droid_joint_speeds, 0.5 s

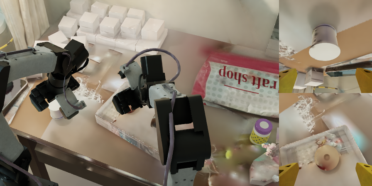R joints 29 95 56 -11 -17 -20, 343 17 100, 38 56 -73, 82 -57 0, 83. L joints -11 86 54 -53 -22 106, 268 247 83, 15 37 -92, -90 43 2, 83. Camera -385 -273 1052, 60 22 -77, 34 -94 0

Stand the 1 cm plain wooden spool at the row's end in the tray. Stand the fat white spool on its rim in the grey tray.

[0.05, 0.13, 0.04, 0.11, 0.03, 0.03, 0.11, -0.03, 0.06, -0.16, 0.21, 0.00, -0.03, 0.12]
